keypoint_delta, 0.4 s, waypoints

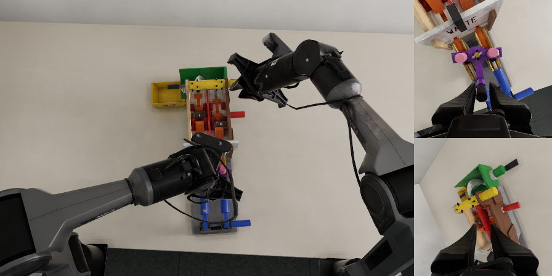R 70 648 387, -53 82 21, 73 57 -37, 21. L -5 705 173, 8 99 12, 93 -3 -37, 21. Camera 840, -1 93 38, 100 1 0

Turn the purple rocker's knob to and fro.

R500500500503503498497498501 L506499504496501497501502481
